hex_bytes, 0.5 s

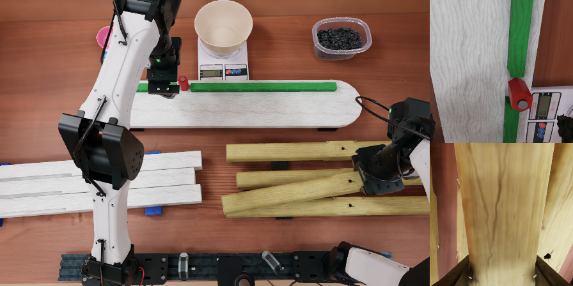R 335 686 137, -2 100 -9, 17 -8 -98, 43. L -121 624 379, 1 100 5, 1 -5 100, 92. Camera 783, -2 95 32, 100 2 0

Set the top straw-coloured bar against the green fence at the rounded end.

8492C96D382B81092FBAB800800800800800800000
